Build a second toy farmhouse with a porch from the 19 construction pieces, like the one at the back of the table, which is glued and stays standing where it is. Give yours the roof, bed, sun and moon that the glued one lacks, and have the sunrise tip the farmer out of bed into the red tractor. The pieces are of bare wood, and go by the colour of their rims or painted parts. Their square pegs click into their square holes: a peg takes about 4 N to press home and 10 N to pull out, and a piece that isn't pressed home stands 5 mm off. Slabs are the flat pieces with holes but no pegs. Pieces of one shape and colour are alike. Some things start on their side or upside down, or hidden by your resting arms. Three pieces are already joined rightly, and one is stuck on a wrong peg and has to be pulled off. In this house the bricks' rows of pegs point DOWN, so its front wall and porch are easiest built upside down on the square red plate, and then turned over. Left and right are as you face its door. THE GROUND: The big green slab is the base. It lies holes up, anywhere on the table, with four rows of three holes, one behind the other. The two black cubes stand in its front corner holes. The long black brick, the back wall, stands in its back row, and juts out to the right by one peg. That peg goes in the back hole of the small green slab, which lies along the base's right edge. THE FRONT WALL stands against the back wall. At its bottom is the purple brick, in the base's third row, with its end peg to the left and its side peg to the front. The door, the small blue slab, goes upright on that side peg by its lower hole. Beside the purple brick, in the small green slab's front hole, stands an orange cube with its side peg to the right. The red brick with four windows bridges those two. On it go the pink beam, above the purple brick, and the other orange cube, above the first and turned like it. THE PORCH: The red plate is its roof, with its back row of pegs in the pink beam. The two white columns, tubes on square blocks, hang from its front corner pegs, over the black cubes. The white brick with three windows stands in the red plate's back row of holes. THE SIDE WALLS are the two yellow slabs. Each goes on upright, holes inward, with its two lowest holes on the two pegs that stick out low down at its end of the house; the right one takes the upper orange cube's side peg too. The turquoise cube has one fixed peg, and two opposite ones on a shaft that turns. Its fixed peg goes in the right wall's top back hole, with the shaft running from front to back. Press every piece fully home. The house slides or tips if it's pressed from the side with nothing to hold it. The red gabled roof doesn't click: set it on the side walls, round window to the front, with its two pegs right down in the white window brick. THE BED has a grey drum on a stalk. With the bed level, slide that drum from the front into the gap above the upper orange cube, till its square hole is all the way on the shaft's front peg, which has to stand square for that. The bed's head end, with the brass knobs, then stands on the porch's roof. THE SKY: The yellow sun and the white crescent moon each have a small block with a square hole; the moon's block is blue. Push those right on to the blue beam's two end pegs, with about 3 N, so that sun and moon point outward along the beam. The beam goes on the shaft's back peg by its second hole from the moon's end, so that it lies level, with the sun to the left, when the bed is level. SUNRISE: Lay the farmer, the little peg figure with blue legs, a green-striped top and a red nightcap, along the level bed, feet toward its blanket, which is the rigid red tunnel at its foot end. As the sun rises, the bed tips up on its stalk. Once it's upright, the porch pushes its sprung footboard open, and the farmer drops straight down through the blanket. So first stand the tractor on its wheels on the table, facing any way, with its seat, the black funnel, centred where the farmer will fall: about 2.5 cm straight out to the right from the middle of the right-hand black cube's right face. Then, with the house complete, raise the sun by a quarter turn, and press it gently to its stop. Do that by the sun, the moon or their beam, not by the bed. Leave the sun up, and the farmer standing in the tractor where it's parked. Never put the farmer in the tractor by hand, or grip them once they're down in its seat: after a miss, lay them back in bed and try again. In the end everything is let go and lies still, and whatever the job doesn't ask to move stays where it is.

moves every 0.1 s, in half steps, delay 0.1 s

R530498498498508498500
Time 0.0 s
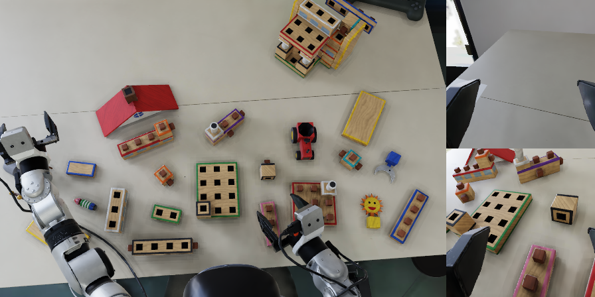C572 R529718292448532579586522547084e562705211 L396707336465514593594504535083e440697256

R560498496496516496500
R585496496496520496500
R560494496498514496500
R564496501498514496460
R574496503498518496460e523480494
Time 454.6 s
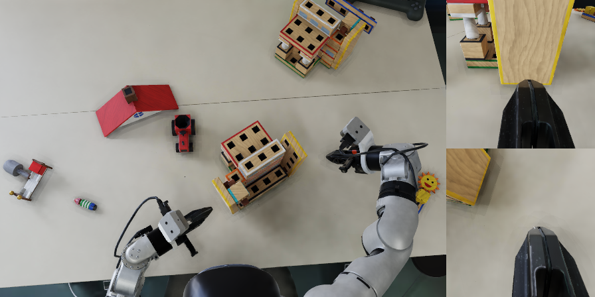C572 R560730321433570524561534571000e572682271 L496724290582515555556500417000e448710220

R447482506488508533500
R457480507492504527500
R467486506495500518500e479500516
R475486506497500514500
R482484505499500512500
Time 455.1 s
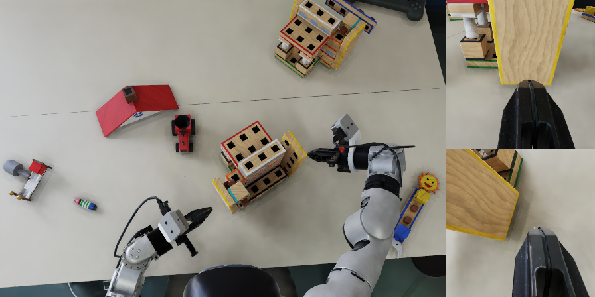C572 R551728322420556523556554563000e565684275 L496724290582515555556500417000e448710220

R475484506499498514500
R475484508499500512500
R479484509497500512500
R477484506499498512500
R475484506499498512500
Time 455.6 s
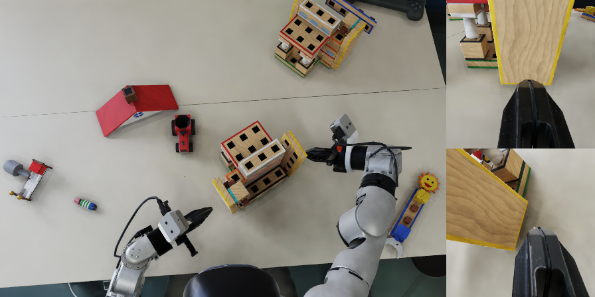C572 R547727322416548523551560561000e563685276 L496724290582515555556500417000e448710220

R483486507499496508500
R489488507
R492490505
R492490505
R496494504
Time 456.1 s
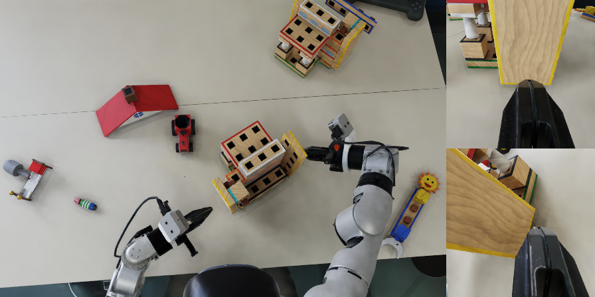C572 R545725322414545523549562561000e562685277 L496724290582515555556500417000e448710220

hold
hold
hold
hold
hold
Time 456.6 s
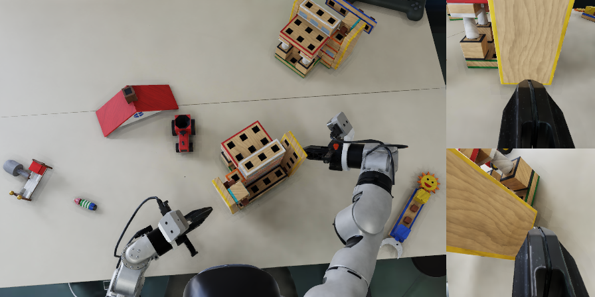C572 R545725322414546523549562561000e564685275 L496724290582515555556500417000e448710221

R481498487 L521498514502502500500
R464498473 L542496527
R456492475e569512437 L538502525
R461480487 L521508512
R472480502506500504500 L510510505
R492490499 L510506507
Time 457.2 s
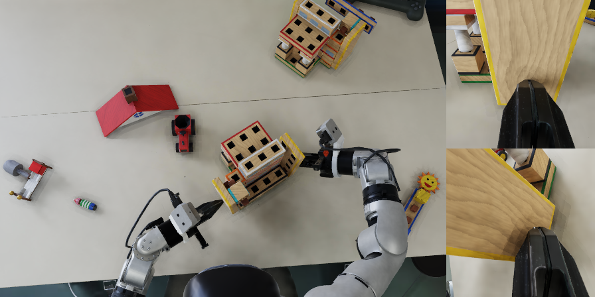C572 R540726318414547520548562561000e572686268 L502723294583514554554501416000e450712224

R488492495502502504500 L510500507
R480492493499498508500 L510498505500502500500
R475492490497494510500 L512494503
R469492486497492512500 L514492505502502498500
R463492483497490514500 L516490505
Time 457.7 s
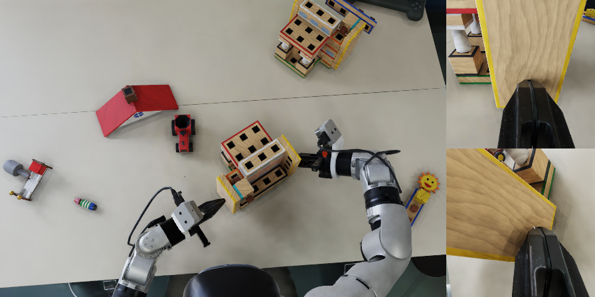C572 R540726318415548522551561561000e573686267 L503723295583514553554501416000e450712226

R457492481497490516500 L516488505504502496500
R450490476494486522500 L520482505504502494500
R444488474494484524500 L522478504507504492500
R446488474494484524500 L520478503507504492500
R448488474494484522500 L518480501507504492500
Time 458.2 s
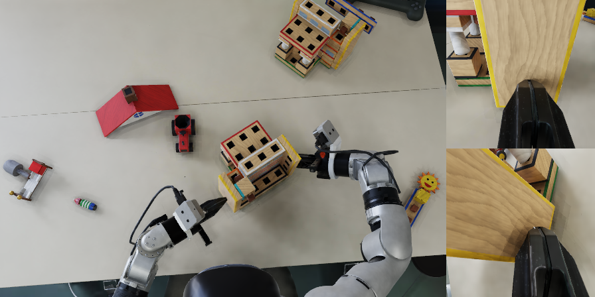C572 R538726318415548522550561561000e574686267 L503723295583514554554501416000e451713226

R461490481495488518500 L514486503504502496500
R469490484497492516500 L510490503
R477490488497494514500 L506492500502500498500
R481490491497494512500 L504494500
R486490493499496510500 L504498500500500500500
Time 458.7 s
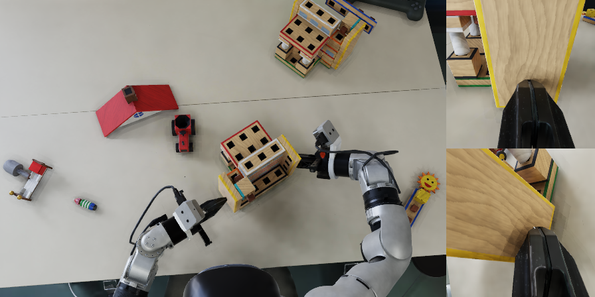C572 R538726318415548522550561561000e574686267 L503723295583514553554501416000e451713226

R488492493499498508500 L502500500
R492492495500498506500 L500502500498500502500
R496492498500500506500 L498504500
R498494498
R496492498
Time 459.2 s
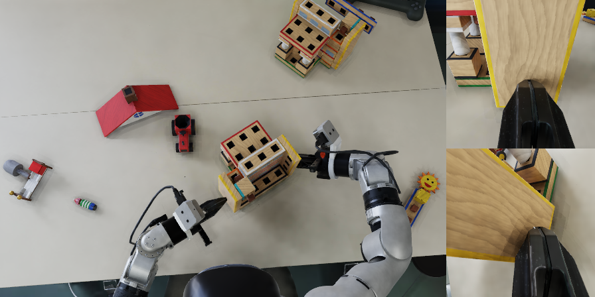C572 R539726318415548522550561561000e574686267 L503723295583514554554501416000e451713226

R496492500
R496492500
R496494500
R496494500
R496494500
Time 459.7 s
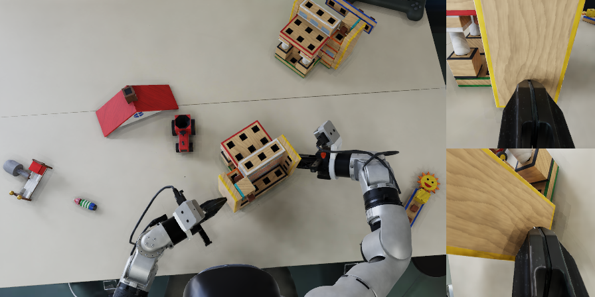C572 R539726317415547522550562561000e574686267 L503723295583514553554501416000e451713226

R496494500
R496496500
R496496500
R496498500
R496498500
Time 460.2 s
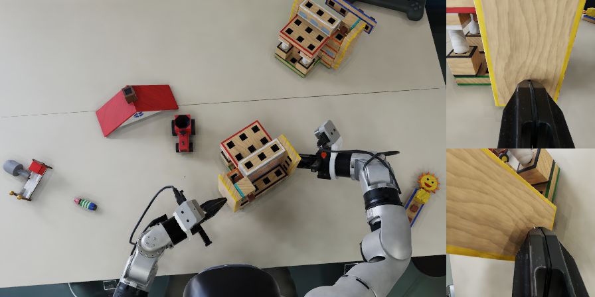C572 R539725318414546522549562561000e573686267 L503724295583515553554501416000e451712226

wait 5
R498500498
hold
R510496505 L487496491
R519492511 L477492486
R529494516 L473488484
R541504519501504490500 L475480488
R545512515499508486500 L479484488
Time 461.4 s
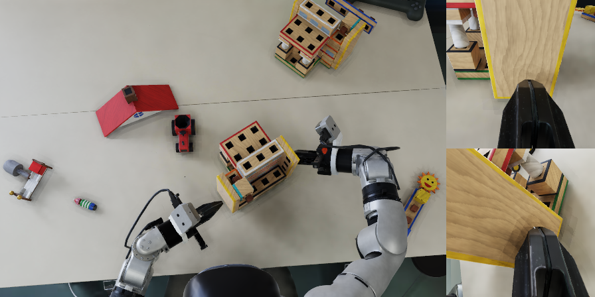C572 R538722319411540519543565563000e571686269 L501724293583516553554500416000e449712224

R541512513499506486500 L479486490
R537510513499506488500 L481486491
R537510513499506488500 L481486491
R541512511497508488500 L481486491
R535514509497508488500 L484490495
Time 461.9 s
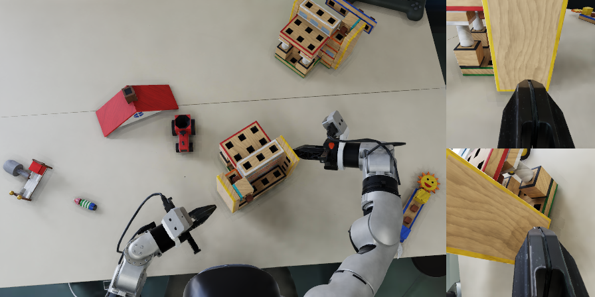C572 R541721321411541519543565563000e568684273 L497722291583515553554500416000e447710222

R530516504497506486500 L490492497
R528516502499506486500 L494492500
R524512502499504488500 L494494500
R524512504499506488500 L494494500
R524514504499506488500 L494494500
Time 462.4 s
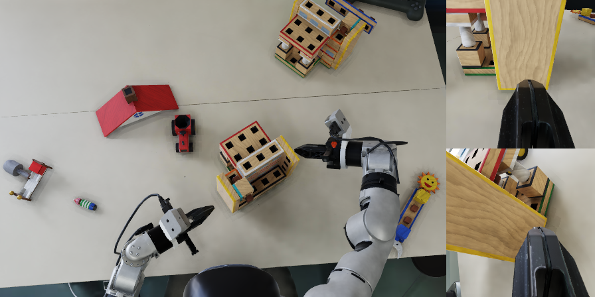C572 R543721322412542520545564562000e567684274 L496722291583515553554500416000e447710221

R518510501499504490500 L496494500
R512506501500502494500 L498496498
R506502500
hold
hold
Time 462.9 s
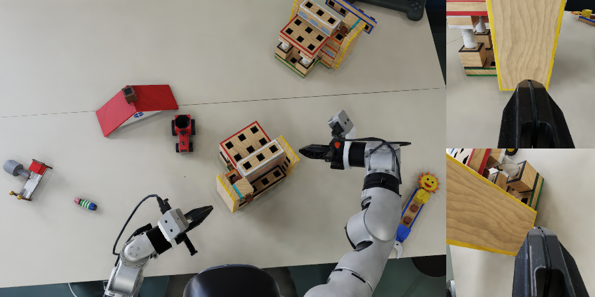C572 R546723322414546522549562561000e567684274 L496721290583514554554500416000e447709220

hold
hold
L480500501496484500500
L462498499492470499500
L448496502490458499540
L443492508490456499540
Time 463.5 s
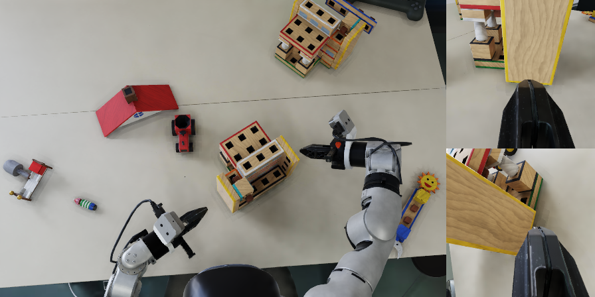C572 R546722322414546521548562562000e567684274 L491721290575517564565497424010e447708215

L437490511490456497534
L435492511490456497515
L431492513490454497500
L427494515490454499500
L425494516488454499500
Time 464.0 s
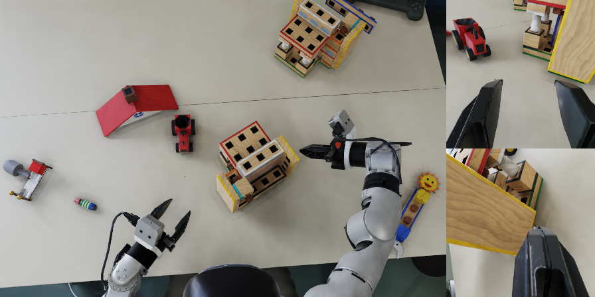C572 R546722322414546521548562562000e567684274 L478720292552521583585492448045e449706208

L423496516488454499500
L421498516488454499500
L417500516486456499500
L415500516486456499500
L414500518486454497500
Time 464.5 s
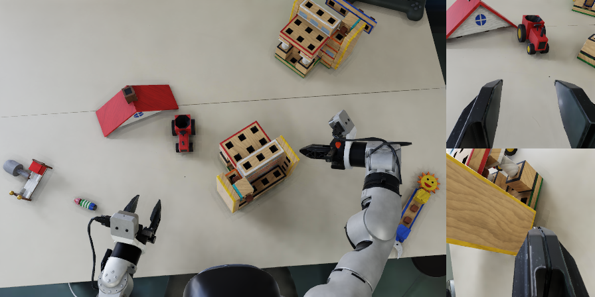C572 R546722322414546521548562562000e567684274 L461718295522528593597489480045e451706207

L414500520486454497500
L414502520486454497500e492512533
L414506518486454499500e489512539
L414508518486454499500
L410514517484452499500
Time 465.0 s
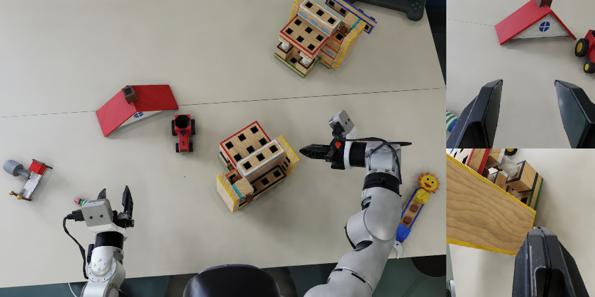C572 R546722322414546521548562562000e567684274 L443716301491535593598487514045e450709214

L413516516482452497500
L415516516482454497500
L415518514482454497500
L417520514482454497500
L421522514482452497500
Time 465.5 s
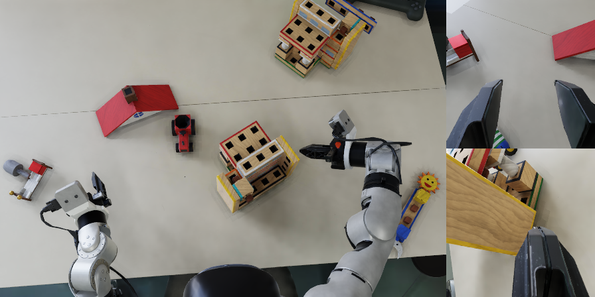C572 R546722322414546521548562562000e567684274 L426716306461542582587489547045e449712228

L425522513482452497500
L429522511482454497500
L450518504486468499500
L460518503488472499500
L464514505490474501500
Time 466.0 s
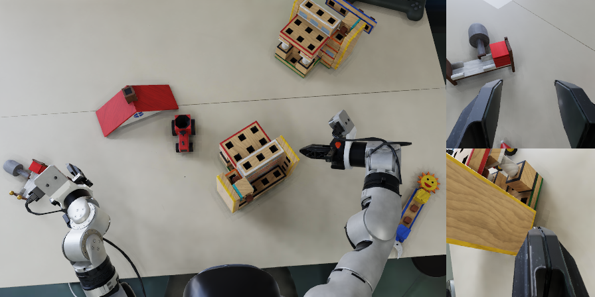C572 R546722322414546521548562562000e567684274 L412719309440551562568493573045e450711242

L463510509490472501500
L471508506492480501500
L479508507492484501500
L481506507494484502500
L481504509494484502500
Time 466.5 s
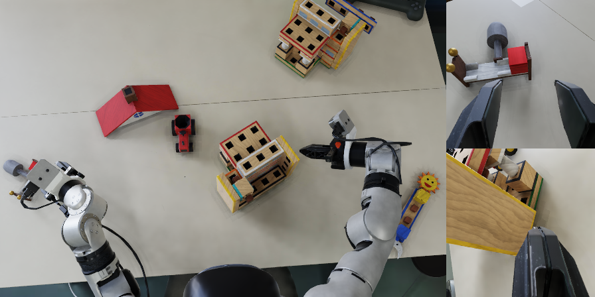C572 R546722322414546521548562562000e567684274 L406721310431554549556496583045e451709248

L483504507494486502500
L485504507494486502500
L483502507494486502500
L489498507496490502500
L496498506
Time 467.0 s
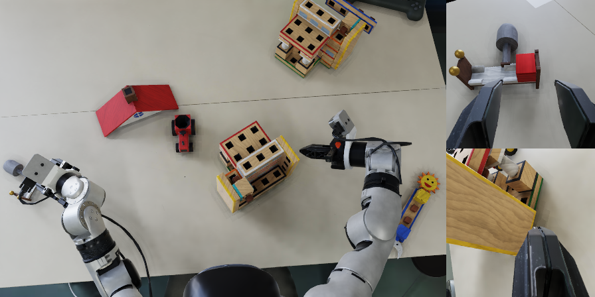C572 R546722322414546521548562562000e567684274 L403722311428556541548498588045e451708252

L498494504
L500494506
L502494506
L501494508
L502494506
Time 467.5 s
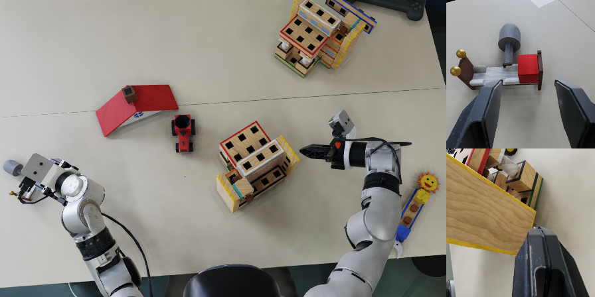C572 R546722322414546521548562562000e567684274 L403722311427556539546498589045e451707253

L502498504
hold
hold
hold
L491506509502500506500
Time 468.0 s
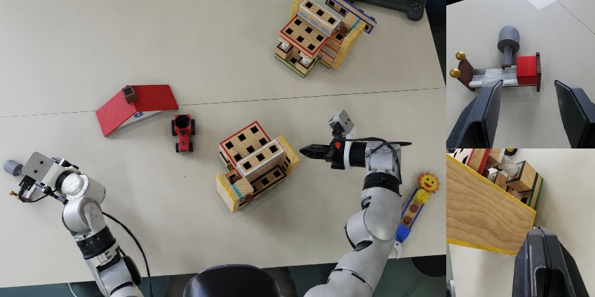C572 R546722322414546521548562562000e567684274 L403722311426555539546499589045e451707254

L483512515501500510500
L475514516501500508500
L473512514
L481510509
L483510507
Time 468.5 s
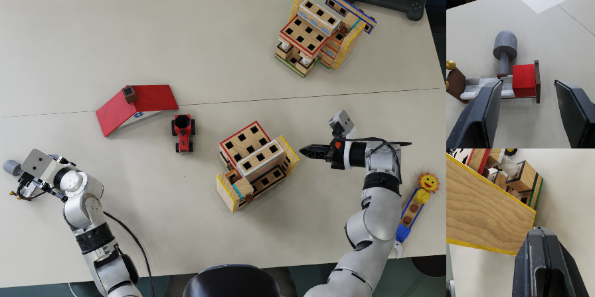C572 R546722322414546521548562562000e567684274 L399725314425552539547500588045e450706254

L483506507
L483506507
L486506505
L486506505
L483504507
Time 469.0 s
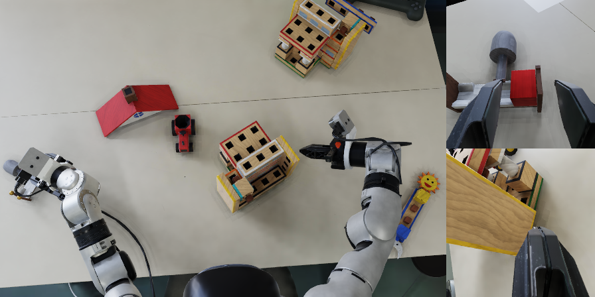C572 R546722322414546521548562562000e567684274 L397727315425553539547500588045e449704256

L488502503
L492498501502500502466
L496496500502500502466
L496496500500500502479
L496498498500500502487
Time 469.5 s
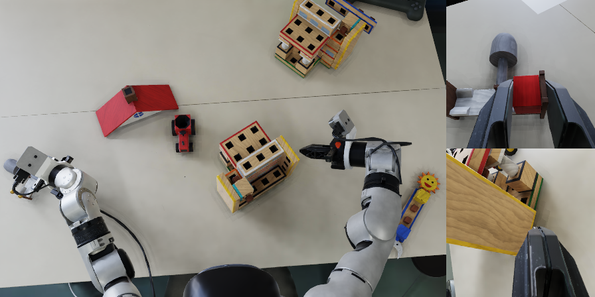C572 R546722322414546521548562562000e567684274 L396728316425552540547500588025e449704257

L496498498500500500487
L496498498500500500487
hold
hold
hold
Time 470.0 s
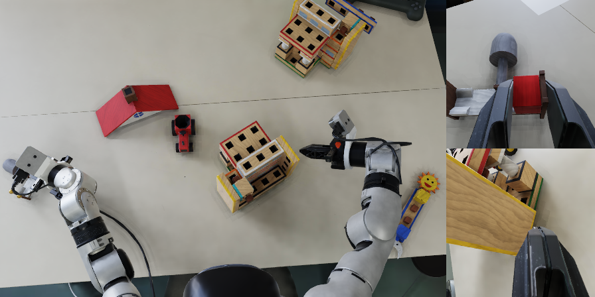C572 R546722322414546521548562562000e567684274 L395728316425552540547501588025e449704255

hold
L506500478
L511500459
L518496447
L520498447
L520498447
L520500445
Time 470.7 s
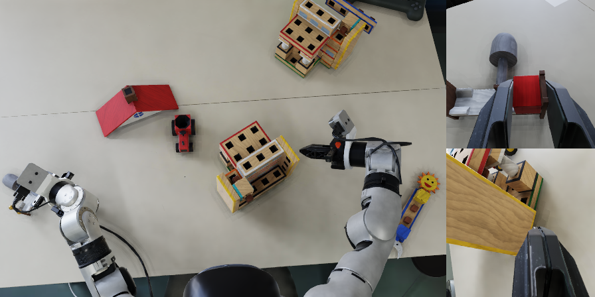C572 R546722322414546521548562562000e567684274 L397728306424551540547502588025e449709247

L520498445
L518500443
L513500465
L510498467
L510502467
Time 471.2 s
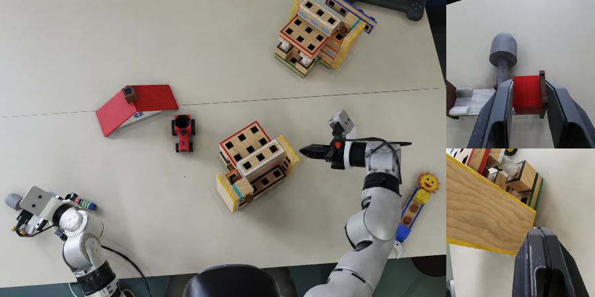C572 R546722322414546521548562562000e567684274 L400727295424551540548501588025e452713237

L511504461
L508502477
L506502478
L504504478
L504506474
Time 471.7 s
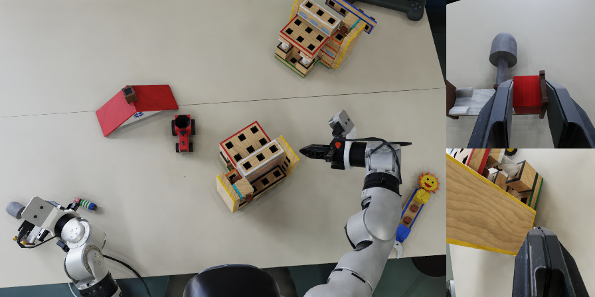C572 R546722322414546521548562562000e567684274 L402727290424551541548501588025e453714233

L506504476
L506506478
L504506476
L504506478
L503506486
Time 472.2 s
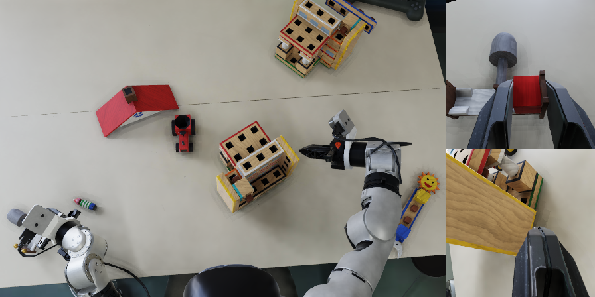C572 R546722322414546521548562562000e567684274 L403727287424551541548501588025e454714229

L501506490
L501506492
L501506492
L501506492
L499508492
L498506494
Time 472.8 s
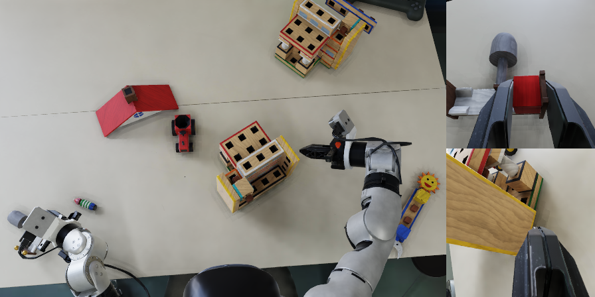C572 R546722322414546521548562562000e567684274 L403727286424551540547501588025e455714228

L500504496
hold
hold
L498500498500500502516
L500500500500500502516
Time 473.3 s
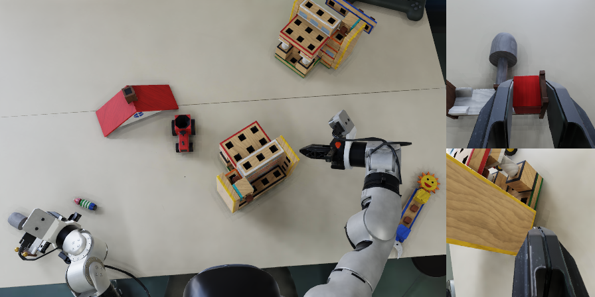C572 R546722322414546521548562562000e567684274 L403728285424552540547501588028e455714228

L500500500500500500512
hold
hold
hold
hold
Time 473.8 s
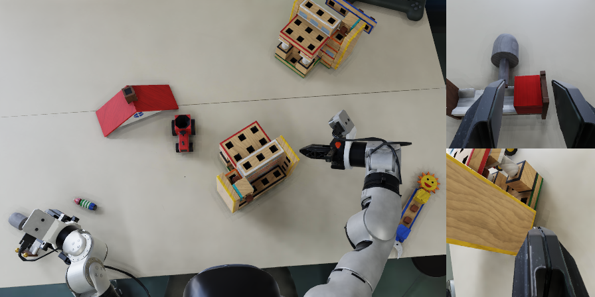C572 R546722322414546521548562562000e567684274 L403728285424552540547501588040e456715227

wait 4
L517488491
L536474481
L550464474
L550464470
L534476480
L517490491
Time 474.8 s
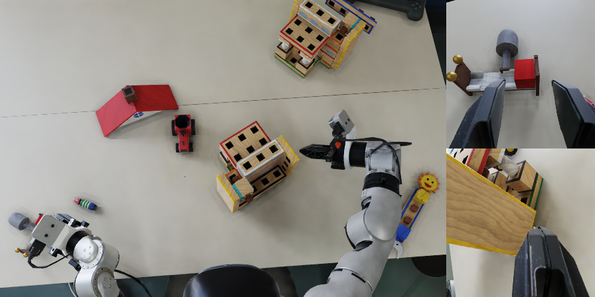C572 R546722322414546521548562562000e567684274 L411722281424551540547500588040e459716226

L504502496
L502504498
L502504498
L502504498
L502504498
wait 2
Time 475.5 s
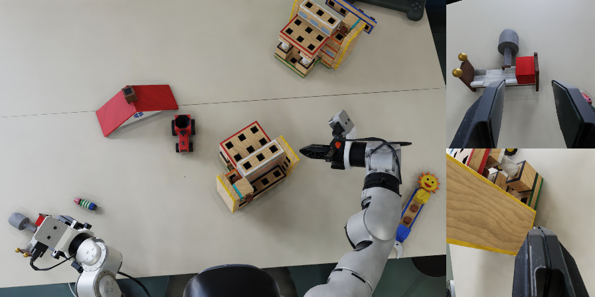C572 R546722322414546521548562562000e567684274 L412721280424551540547501588040e459716226

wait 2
L515482515502510500500
L528464532504522500500
L534464557506532502505
L531474568506536504505
L522488556504528502500
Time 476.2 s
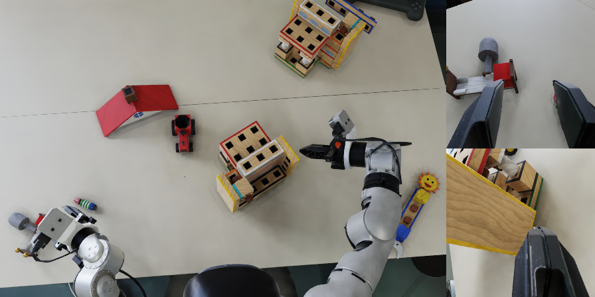C572 R546722322414546521548562562000e567684274 L416716287430549551558498582043e458715229

L526496558502530500500
L531494564504534502500
L526494554504528502500
L526494554502528502500
L530492560502532504500
